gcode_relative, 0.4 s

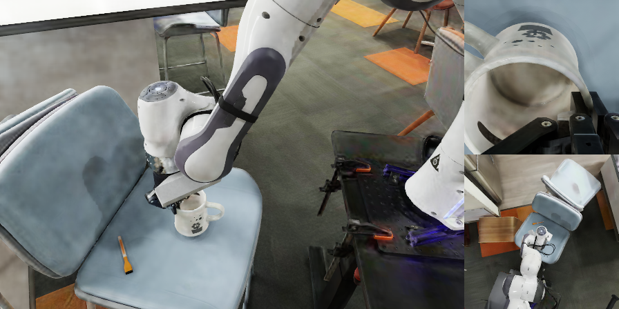R 625 44 109, -1 -1 -100, 80 60 -1, 7. Camera 467 521 750, 3 -74 -68, -100 -9 4

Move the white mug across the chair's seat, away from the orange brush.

G91 G1 X-6.7 Y-33.2 Z-5.6 A-0.1 B0.0 C3.1 S0.3
